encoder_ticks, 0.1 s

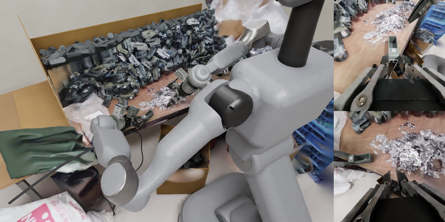R joints -163 -76 106 103 128 -10 66, 434 142 47, 44 26 -86, 45 -89 -4, 17. L joints 65 -28 -18 -88 -32 1 56, 430 292 22, 37 -73 -57, -89 -46 0, 25. Camera -291 553 853, 61 -34 -71, -48 -88 0
199,1178,3254,3224,3502,1939,2794,17,2783,1729,1840,1044,1683,2057,2688,25

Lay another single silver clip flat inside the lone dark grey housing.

190,1147,3259,3217,3534,2028,2882,18,2783,1729,1840,1044,1683,2057,2688,17
